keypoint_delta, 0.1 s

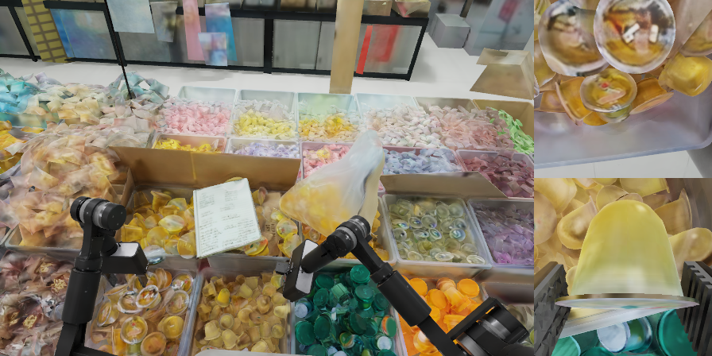R 72 903 540, -37 91 20, 25 -11 96, 46. L -348 871 517, 12 99 -2, 99 -12 -7, 80. Camera 1006, 2 68 73, 100 -3 0

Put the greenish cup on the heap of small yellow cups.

R492487494473483505467487492 L519480499521484499538505498
